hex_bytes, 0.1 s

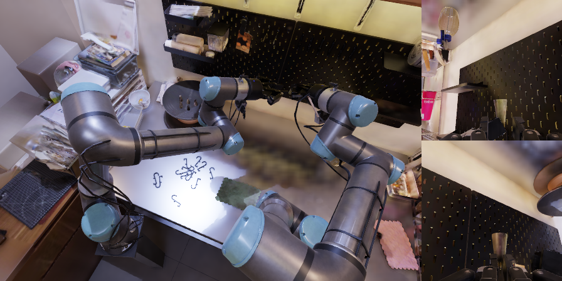R 320 615 658, -27 48 83, -95 0 -31, 10. L 268 619 647, 91 30 29, -31 0 95, 31. Camera 1038, 0 83 56, 100 0 0

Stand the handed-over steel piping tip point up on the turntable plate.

800800800800800800FFF814809830800800800A78
